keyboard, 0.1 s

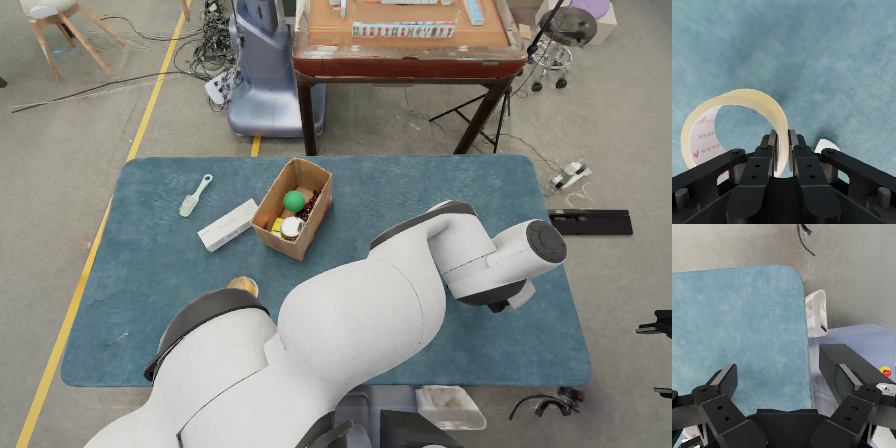R 540 552 -11, -3 100 -3, -11 -4 -99, 85. L 306 739 169, -3 100 5, -83 0 -56, 9. Camera 852, 0 92 40, 100 0 0

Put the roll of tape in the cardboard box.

L> a11 r6 w6 x9
